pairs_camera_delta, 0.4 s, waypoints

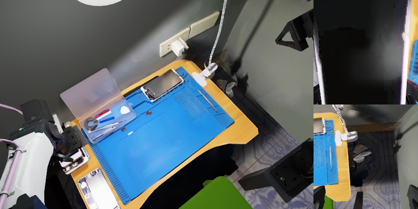R 336 -176 528, -24 0 97, 85 -48 21, 90. L -278 136 682, -11 28 95, 83 -51 24, 75. Camera 707, 0 -43 -90

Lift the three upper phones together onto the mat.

R: position x=+0 y=+0 z=+0 | L: position x=+24 y=-6 z=-68 rotation rx=+4.4 ry=-0.6 rz=+4.5 grip=-12
